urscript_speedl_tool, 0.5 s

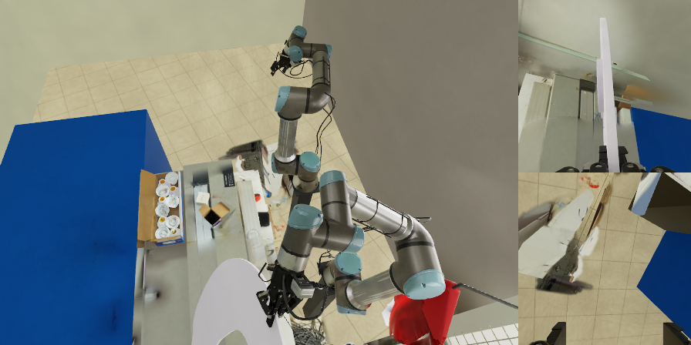R 113 1206 1545, -34 94 8, -79 -24 -57, 87. L 35 880 123, -26 72 -65, -89 -43 -12, 10. Camera 1543, 0 83 56, 100 0 0

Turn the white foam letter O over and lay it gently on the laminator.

speedl(in_tool([0.000, 0.000, 0.000, 0.00, 0.00, 0.00]), a=5) # right
rq_move(1) # right
speedl(in_tool([0.017, 0.051, 0.008, -0.05, -0.02, 0.24]), a=5) # left
rq_move(255) # left
